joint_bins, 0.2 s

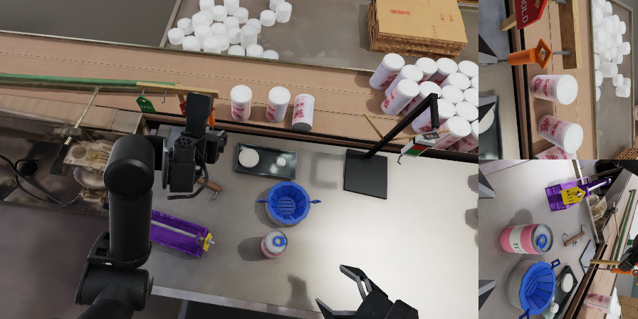R joints 31 -107 43 -143 -34 -24 -24, 184 -157 149, 50 71 -50, 82 -57 0, 82. L joints -19 9 -1 -123 75 89 62, 494 152 195, 74 -10 -67, -12 -99 1, 35. Camera 156 37 785, 42 6 -90, 14 -99 0

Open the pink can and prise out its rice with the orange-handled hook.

128 128 128 128 128 128 128 197 116 124 132 145 169 128 182 73
